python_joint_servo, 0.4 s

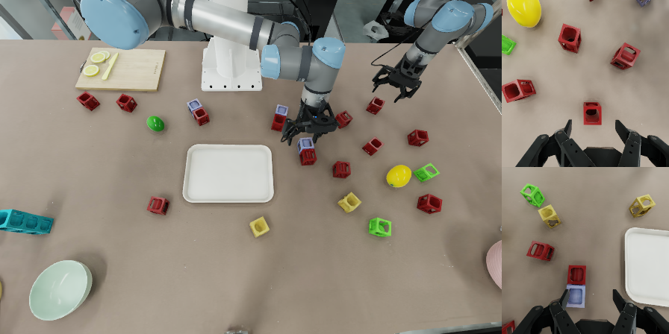R joints 19 -10 45 -78 90 72, 438 237 75, 23 1 -97, 8 -100 1, 88. L joints -31 -58 -113 -142 -110 -32, 232 605 77, 0 0 -100, -60 -80 0, 88. Camera 804 10 700, -41 7 -91, 5 100 5
right.servo_j([0.327, -0.176, 0.791, -1.366, 1.563, 1.261])
right.gripper.move(0.088)
left.servo_j([-0.537, -1.007, -1.976, -2.479, -1.924, -0.556])
left.gripper.move(0.088)

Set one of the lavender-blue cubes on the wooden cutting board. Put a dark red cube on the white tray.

right.servo_j([0.293, -0.122, 0.723, -1.347, 1.535, 1.282])
